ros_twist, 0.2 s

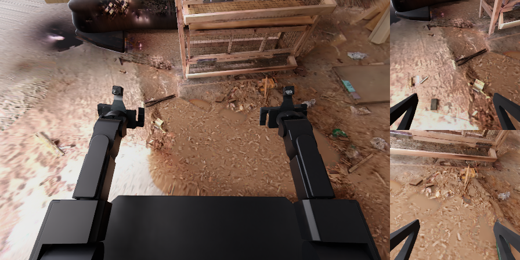R 607 -282 253, 83 -12 -54, -2 -98 18, 99. L 601 273 250, 83 8 -56, -1 -99 -15, 99. Base. Camera 219 24 769, 50 0 -87, 1 -100 1

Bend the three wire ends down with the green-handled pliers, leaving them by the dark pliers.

right_twist: {linear: {x: 0.000, y: 0.000, z: 0.000}, angular: {x: 0.00, y: 0.00, z: 0.00}}
right_gripper: {position: 0.099}
left_twist: {linear: {x: 0.000, y: 0.000, z: 0.000}, angular: {x: 0.00, y: 0.00, z: 0.00}}
left_gripper: {position: 0.099}
cmd_vel: {linear: {x: 0.046, y: -0.015}, angular: {z: 0.06}}
